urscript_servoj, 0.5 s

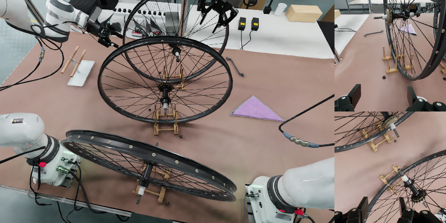R joints 7 11 29 -80 8 100 -124, 513 -126 470, 2 28 -96, 34 90 27, 54. L joints 17 23 -19 -106 -59 113 123, 631 337 252, 2 -85 -53, -100 -1 -2, 79. Camera -105 -63 839, 48 8 -87, 16 -99 0
servoj([0.1220, 0.1901, 0.5082, -1.4022, 0.1331, 1.7373, -2.1602]) # right
rq_move(99) # right
servoj([0.3049, 0.4100, -0.3276, -1.8468, -1.0225, 1.9794, 2.1438]) # left
rq_move(27) # left

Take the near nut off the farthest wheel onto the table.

servoj([0.1903, 0.2471, 0.5329, -1.4428, 0.0366, 1.8241, -2.2828]) # right
rq_move(98) # right
servoj([0.3584, 0.1171, -0.3268, -2.0882, -1.1524, 1.9180, 2.1047]) # left
rq_move(29) # left
